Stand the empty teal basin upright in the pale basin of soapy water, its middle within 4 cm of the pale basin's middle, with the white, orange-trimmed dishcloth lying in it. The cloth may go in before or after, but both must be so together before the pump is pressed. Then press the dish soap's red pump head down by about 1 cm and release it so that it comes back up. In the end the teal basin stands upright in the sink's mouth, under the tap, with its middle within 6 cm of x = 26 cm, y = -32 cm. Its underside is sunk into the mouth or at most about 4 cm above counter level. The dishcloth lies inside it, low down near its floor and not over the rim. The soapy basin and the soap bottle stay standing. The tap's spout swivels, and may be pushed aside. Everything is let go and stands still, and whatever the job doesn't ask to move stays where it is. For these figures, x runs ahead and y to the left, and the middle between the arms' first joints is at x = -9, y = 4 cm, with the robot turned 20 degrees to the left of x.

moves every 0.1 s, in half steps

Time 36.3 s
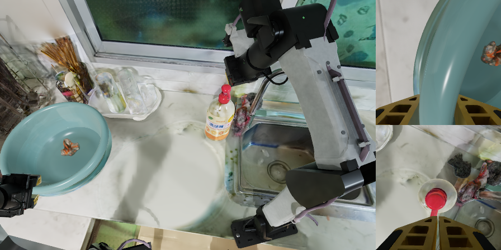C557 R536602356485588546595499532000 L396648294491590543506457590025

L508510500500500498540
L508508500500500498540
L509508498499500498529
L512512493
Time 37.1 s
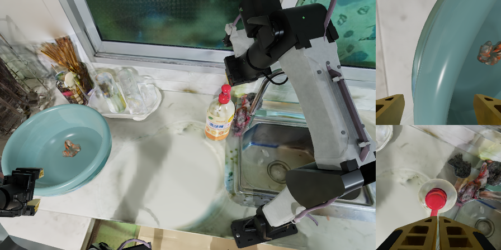C557 R536602356485588546595499532000 L397649294492589544505456590063

L501502494
L499502496
L499502496
hold
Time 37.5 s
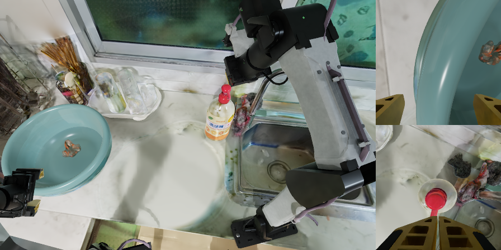C557 R536602356485588546595499532000 L397649294492590543505457590063

hold
hold
hold
R496516509
R491532520
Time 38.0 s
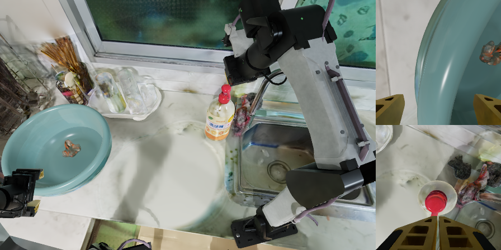C557 R535603358485587547595499532000 L397649294492590543505457590063

R488550522
R489556520
R494554507
R497546495
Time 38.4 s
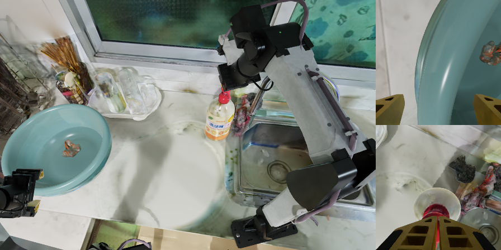C557 R534613362485587547595499532000 L397649293492590543505457590063

R500524490
R501538488492500498500
R499548489491500496500
R501554488489500495500
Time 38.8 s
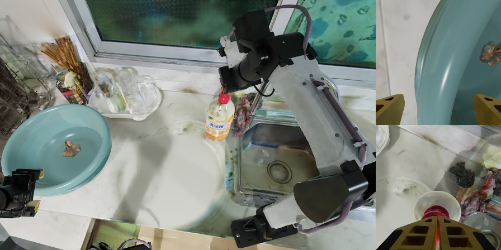C557 R534613362483584552595499532000 L397649293492590543505457590063

R501558488485500494500
R503564488483500494500
R503566488481500493500
R503566486481500493500
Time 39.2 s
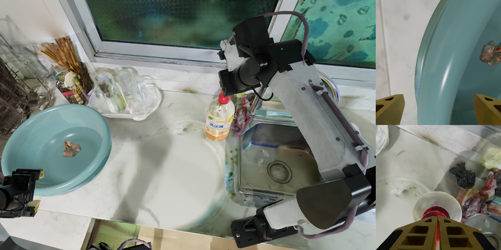C557 R534615361483583553595499532000 L397649293492590543505457590063

R501564486481500493500
R502564484481500493500
R502560484481500493500
R502558484481500493500
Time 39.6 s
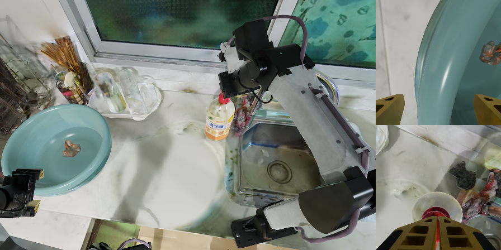C557 R534616361483582554595499532000 L397649293492590543505457590063

R501558486479500493500
R503558486479500493500
R503558486479500493500
R501558486477500492500
R501558486477500492500
R501558486479500493500
R501556488479500493500
R501558486479500493500
R501538486479500493500
R501518486481500493500
R500484490485500494500
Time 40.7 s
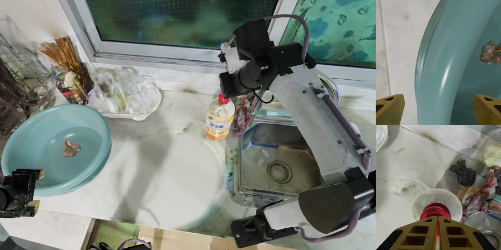C557 R535615360483584552595499532000 L397649293492590543505457590063

R499458498492500498500
R500450502
R505444495506502501500
R508426492519506505500
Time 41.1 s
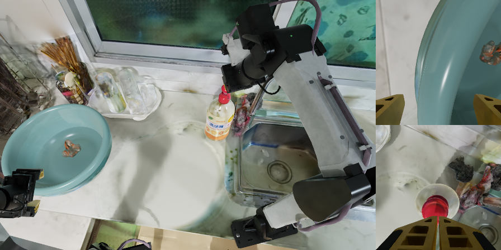C557 R535609358484585550595499532000 L397649293492590543505457590063

R515420481523506506500
R529412464533512508500
R540412454539516510500
R539436460531516508500
